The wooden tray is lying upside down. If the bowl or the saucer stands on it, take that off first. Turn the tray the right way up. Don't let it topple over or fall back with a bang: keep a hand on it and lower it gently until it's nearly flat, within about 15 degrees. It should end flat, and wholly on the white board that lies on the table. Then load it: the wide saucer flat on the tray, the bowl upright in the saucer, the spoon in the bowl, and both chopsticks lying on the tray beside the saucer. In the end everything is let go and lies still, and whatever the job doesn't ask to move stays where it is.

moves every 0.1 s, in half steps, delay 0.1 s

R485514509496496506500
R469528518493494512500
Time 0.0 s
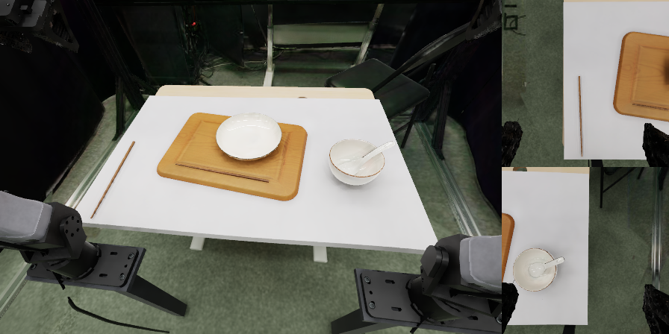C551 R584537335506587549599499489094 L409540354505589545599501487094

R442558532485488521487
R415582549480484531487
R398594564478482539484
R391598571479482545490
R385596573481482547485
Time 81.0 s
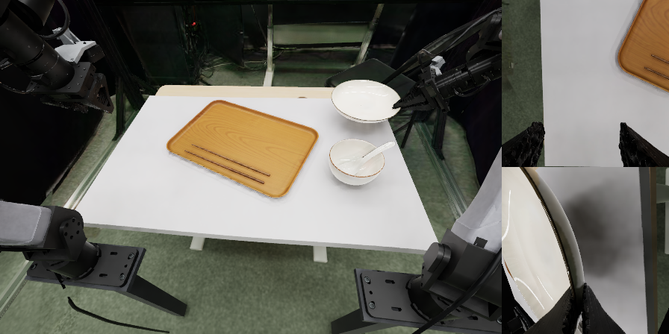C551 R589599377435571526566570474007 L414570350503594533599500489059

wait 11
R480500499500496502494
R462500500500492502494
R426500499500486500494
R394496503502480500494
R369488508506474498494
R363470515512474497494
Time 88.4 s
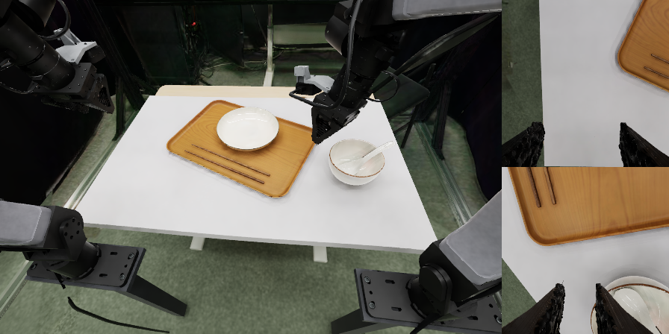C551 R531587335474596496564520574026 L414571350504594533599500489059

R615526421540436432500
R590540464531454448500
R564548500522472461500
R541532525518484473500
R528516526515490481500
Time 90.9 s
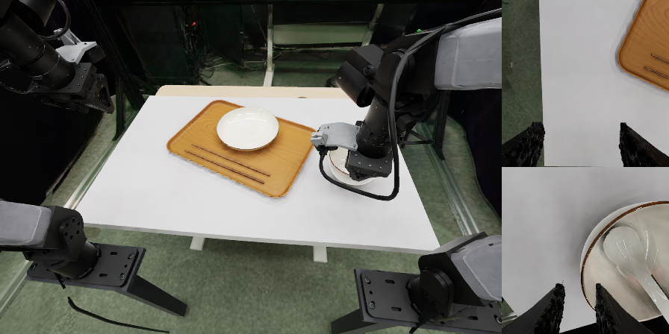C551 R548598321505599512536487593026 L414571350504594533599500489059

R501544514
R501540514
R501526512
R501516508
R502512504498502500491
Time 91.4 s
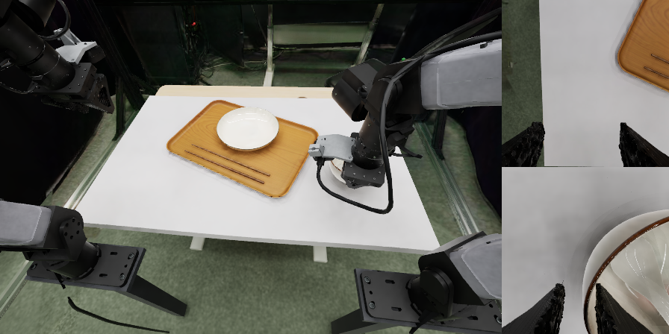C551 R548604322505599514535486593026 L414571350504594533599500489059

R504510502498504500491
R504512498496504500487
R506512498496504500492
R504510496496502500487
R504506496496502500491
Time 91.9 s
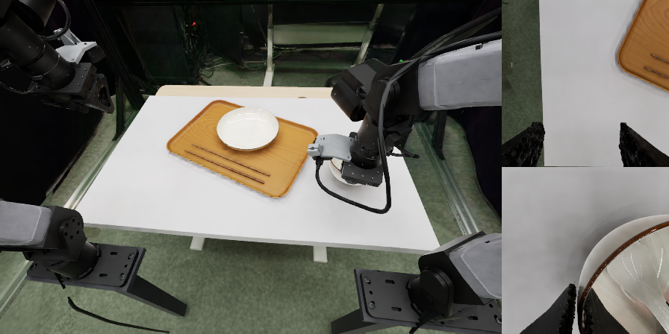C551 R548605323504599514535485593007 L414571350504594533599500489059

R504504496
R504502498
R504490498
R504476498
R502452498
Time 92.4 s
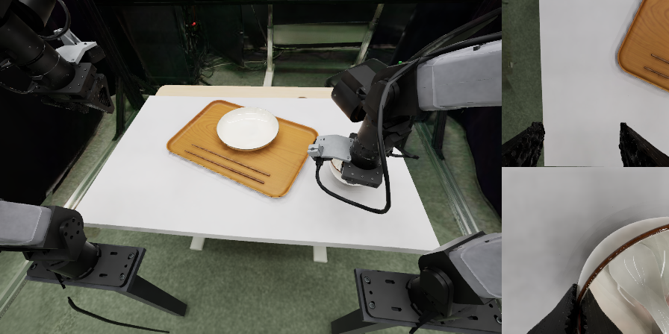C551 R548605323504599514535486593005 L414571350504594533599500489059

R502428500
R498414504
R498412508
R500434500
R502452496
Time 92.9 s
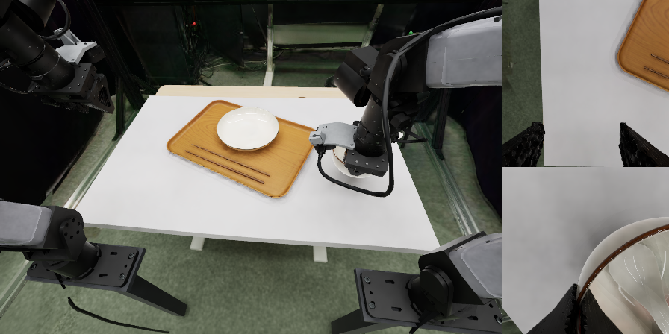C551 R548598323505599511536488593005 L414571350504594533599500489059

R502464496
R500466502
R498466506508500502496
R495466510510500503496
R495470510510500503496
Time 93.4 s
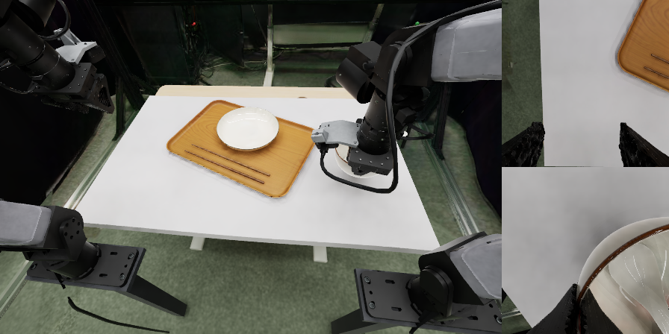C551 R548595322505599510536489593005 L414571350504594533599500489059

R498480506506500502496
R498494502
R500500498
hold
hold
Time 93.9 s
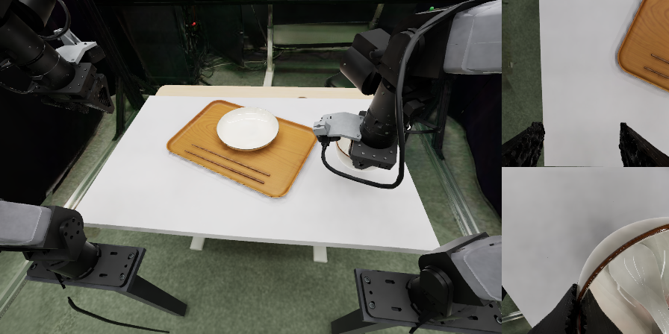C551 R548592323504599513536487592005 L414571350504594533599500489059

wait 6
R483500511500498500496
R469498522500496500496
R441496540500492500496
R421498551500490498496
R404498560498490498496
R398496566500492498496
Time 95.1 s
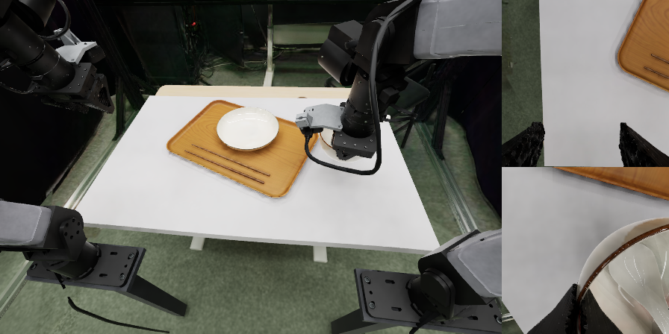C551 R539590329503599513530487595005 L414571350504594533599500489059

R393496569500492498496
R396496566498492496496
R398498564496492496496
R400502560496492494496
R402504556494490494496
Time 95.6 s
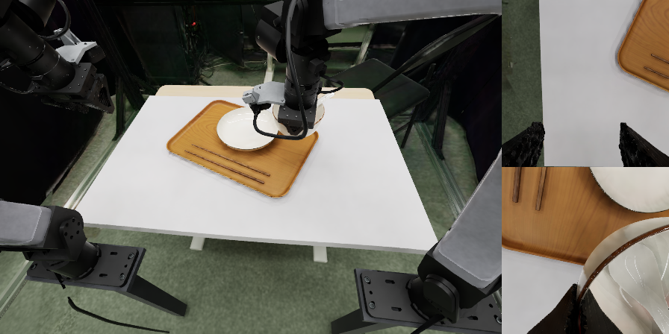C551 R515587346499599516521485596005 L414571350504594533599500489059

R402506554495490492496
R405508552493490490496
R407510550493488490496
R434544532491492487496
R463580512489494487496
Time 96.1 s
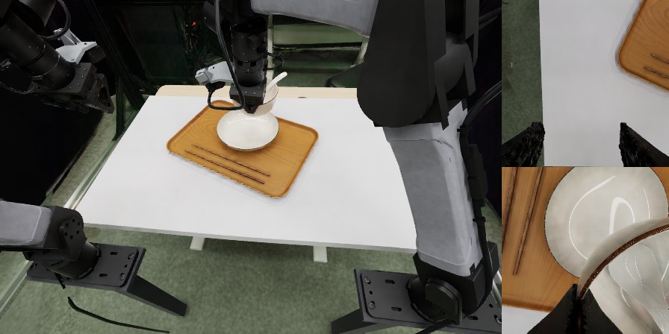C551 R491584362495598518514482597005 L414571350504594533599500489059

R497594488487496483496
R507588488491498487496
R505566490495498490496
R496546500
R490526507
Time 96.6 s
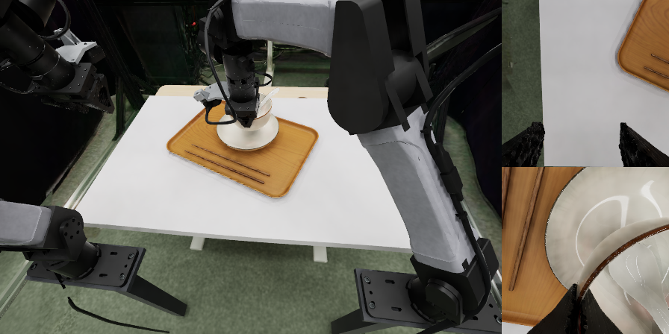C551 R491595360501599511512489599005 L414571350504594533599500489059

R490524505
R494524504
R494526502
R496524500
R498520500
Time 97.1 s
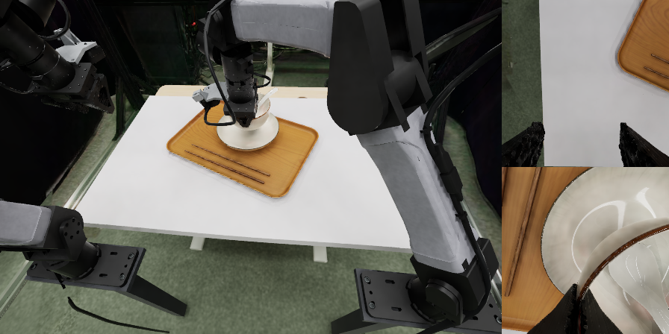C551 R489596361500599513511487599005 L414571350504594533599500489059

R500516502
R502510502
R504506500
hold
hold
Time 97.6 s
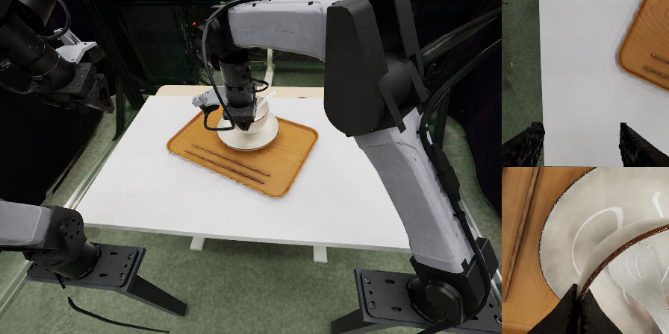C551 R489598361502599513511487599005 L414571350504594533599500489059

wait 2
R502506500
R502514500
R500518500
R498516502
R496510506
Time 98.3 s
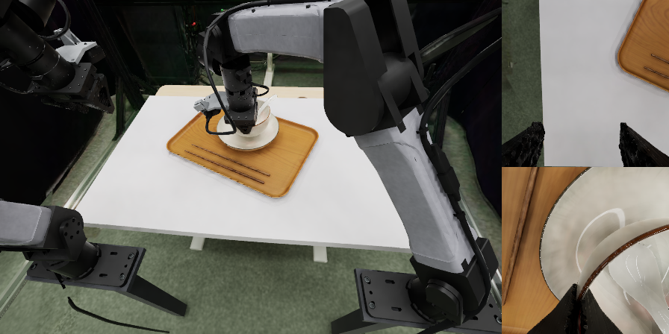C551 R490601361503599512511488599005 L414571350504594533599500489059

R496510506
R498504504
R498502504
R498498502500500502520
R498494504500500502520
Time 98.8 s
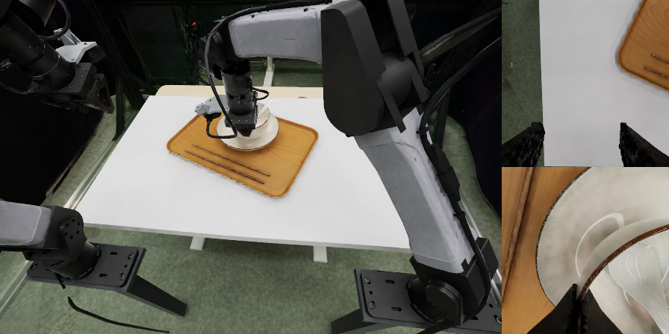C551 R490603361503599512511487599006 L414571350504594533599500489059

R498494502500500502516
R498494500
R498474496
R498452494
R497420490502500504500
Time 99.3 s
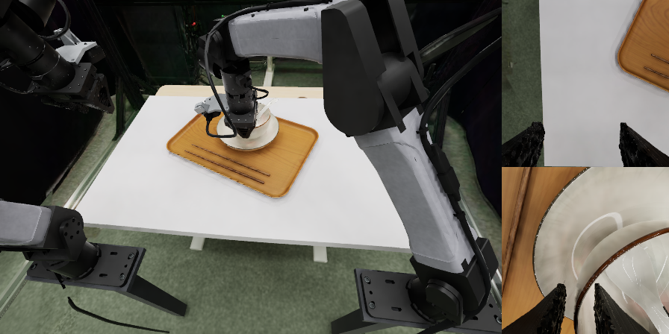C551 R489602362501599514511486598024 L414571350504594533599500489059

R503398480
R549398461500518506500
R587400447503536510500
R637428432501560514509
R649432449511576523509
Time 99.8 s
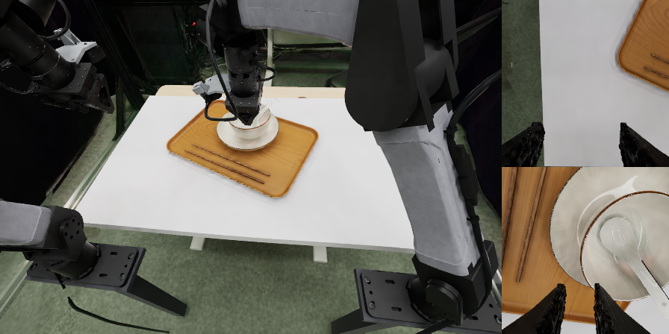C551 R495588357501599515518485597026 L414571350504594533599500489059

R654444468516588527510
R650458471516590527506
R642466471516590527509
R642470467514590527506
R643468463514590529508
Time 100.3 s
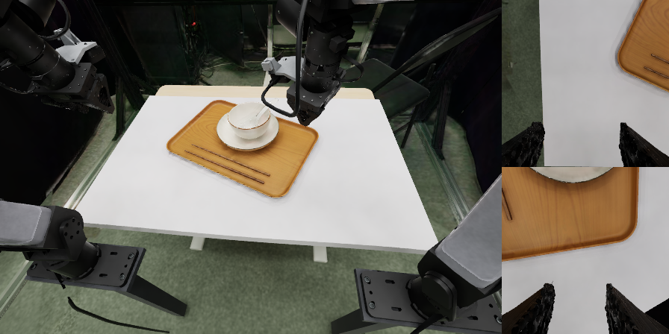C551 R528580347501598521565483574041 L414571350504594533599500489059

R643468461514588529506
R643470457514586527509
R639474455514584527506
R629478454512578527507
R619482455510572527500
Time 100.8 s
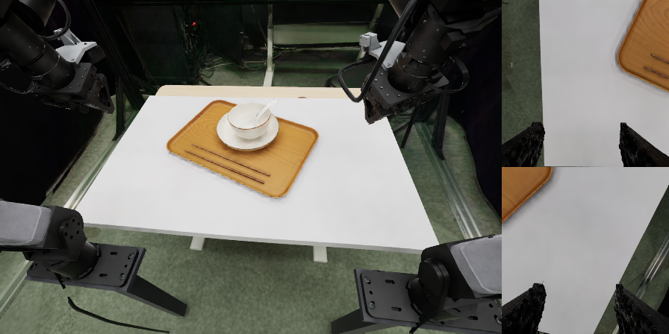C551 R561574339505595530596488524054 L414571350504594533599500489059

R589486461506556524505
R562492466505542520500
R522500473501522518500
R498502476499510514500
R485504479497504512500
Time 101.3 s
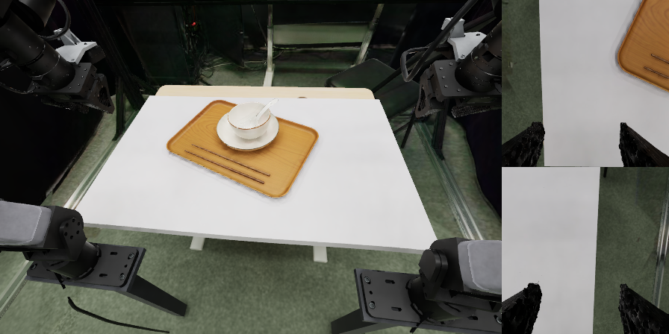C551 R580571336508594533599495491060 L414571350504594533599500489059

R485504479497502510500
R487504479497502510500
R487504481497502510500
R489502483498502508500
R493502490500502506500
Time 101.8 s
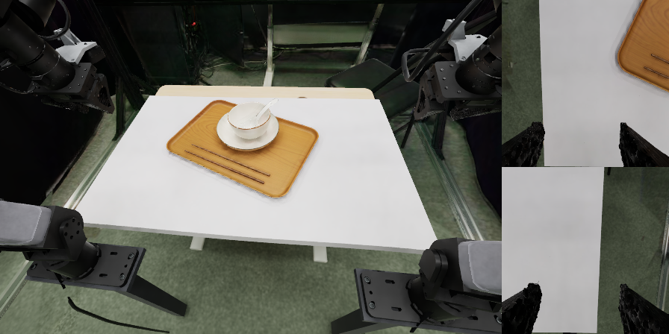C551 R579571334505594533600498491060 L414571350504594533599500489059

R496502494
hold
hold
hold
hold
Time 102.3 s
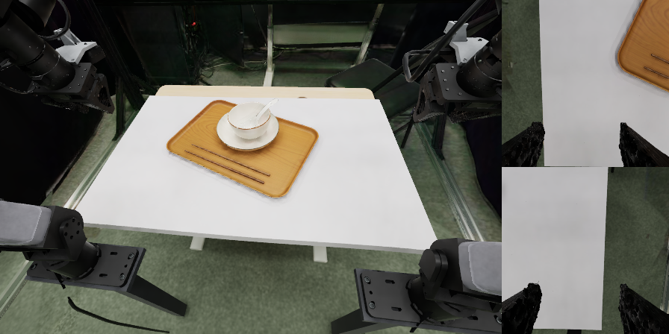C551 R578571333503595532599500490060 L414571350504594533599500489059

hold
hold
hold
hold
hold
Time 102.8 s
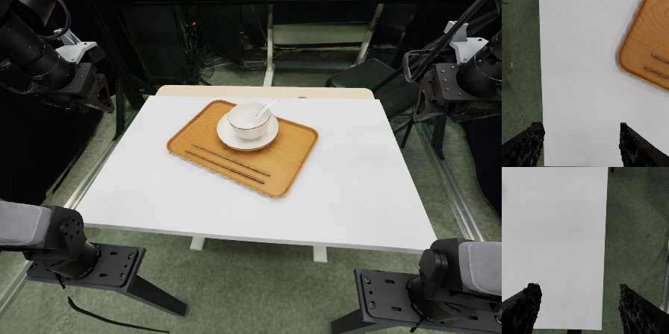C551 R578571333503595532599500490060 L414571350504594533599500489059

hold
hold
hold
hold
hold
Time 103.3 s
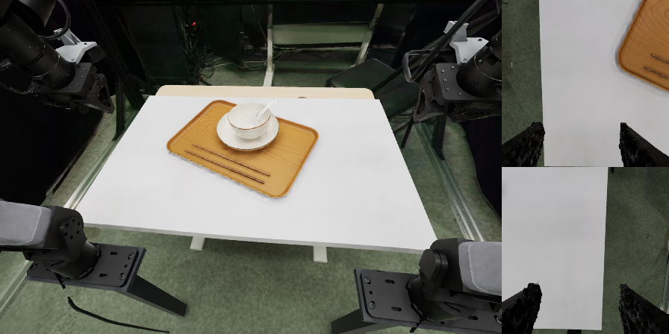C551 R578571333503595532599500490060 L414571350504594533599500489059

done
